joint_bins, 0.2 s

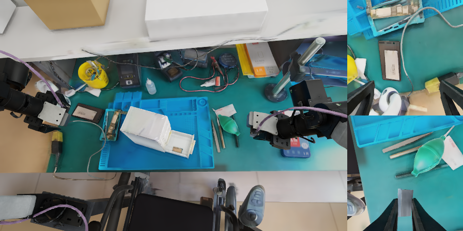R joints 14 107 78 -53 -26 -72, 345 -236 117, 2 46 -89, 100 -4 1, 16. L joints 11 91 74 -68 9 109, 300 432 164, 13 -14 -98, -98 12 -15, 80. Camera 141 -45 698, 37 15 -92, 17 -98 -9

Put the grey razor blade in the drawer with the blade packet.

128 128 128 128 128 128 0 128 128 128 128 128 128 229
